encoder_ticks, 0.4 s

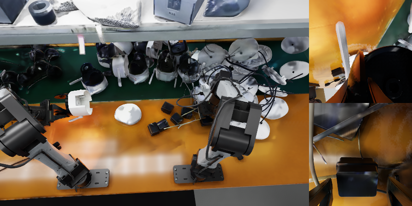R joints -19 88 53 -52 -1 -26, 244 -309 51, 5 1 -100, 12 -99 0, 60. L joints 44 100 66 -77 43 -34, 245 309 113, 29 -68 -68, 94 8 32, 17. Camera -143 -39 829, 51 -3 -86, -5 -100 1
1834,3053,2647,1458,2032,1754,60,2551,3184,2794,1169,2542,1659,17

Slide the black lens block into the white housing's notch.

1839,3068,2616,1492,2036,1761,60,2551,3184,2794,1169,2542,1659,0
